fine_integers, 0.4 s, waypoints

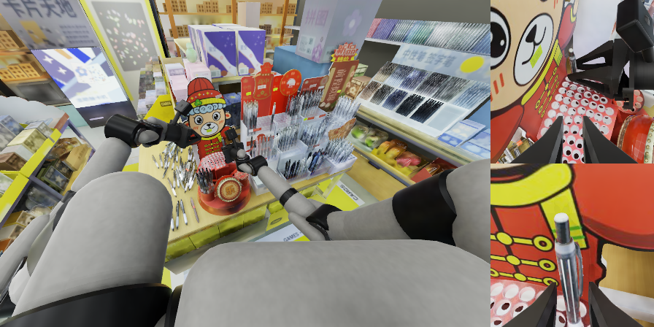R 645 141 203, 75 59 -29, 61 -79 -1, 22. L 556 229 328, 61 -55 -58, -67 -74 0, 14. Base. Camera 64 63 676, 71 -3 -71, -2 -100 2
64461,14133,20331,-21335,-7222,-15745,2200,55643,22888,32845,23635,-9109,12241,1351,0,0,0

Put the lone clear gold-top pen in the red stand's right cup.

59786,10678,26668,-21153,-6838,-16503,2288,55146,22599,32880,23482,-9181,12417,1456,3,1,8
